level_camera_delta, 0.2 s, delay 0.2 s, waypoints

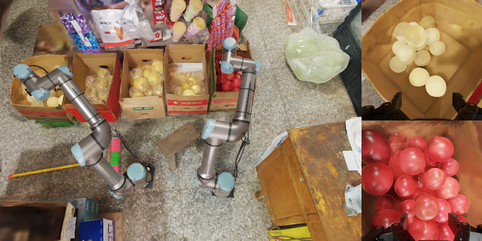R 334 1367 999, 18 98 9, 96 -16 -25, 73. L -839 1272 789, -19 95 23, 76 0 65, 87. Camera 1596, 0 91 42, 100 0 0

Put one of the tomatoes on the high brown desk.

R510560505502499500499 L500570530492460478500
